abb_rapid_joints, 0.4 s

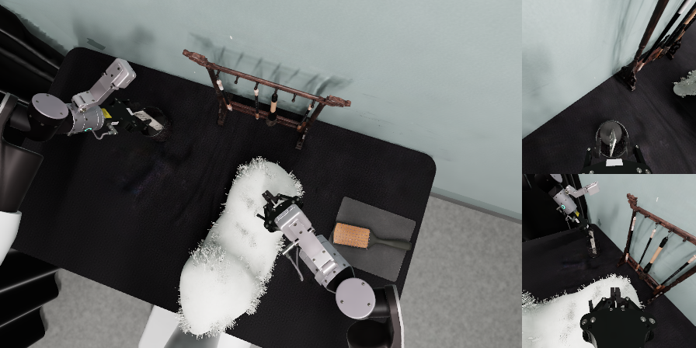R joints 67 41 -54 -85 53 43 35, 572 -51 316, 42 76 -50, 88 -48 0, 0. L joints -88 37 96 -36 -53 43 -49, 657 332 168, 39 -25 -89, -55 -83 -1, 46. Camera 570 -37 972, 6 2 -100, 35 -94 0
T_ROB_R: MoveAbsJ [67.5,41.5,-54.2,-84.8,52.6,42.5,34.7], vmax, fine, tool0;
T_ROB_R: g_MoveTo 0.0;
T_ROB_L: MoveAbsJ [-87.9,36.8,95.6,-35.6,-52.6,42.9,-49.1], vmax, fine, tool0;
T_ROB_L: g_MoveTo 46.1;

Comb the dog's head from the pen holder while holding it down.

T_ROB_L: MoveAbsJ [-87.4,35.6,95.6,-33.6,-52.6,42.1,-49.4], vmax, fine, tool0;
T_ROB_L: g_MoveTo 16.6;
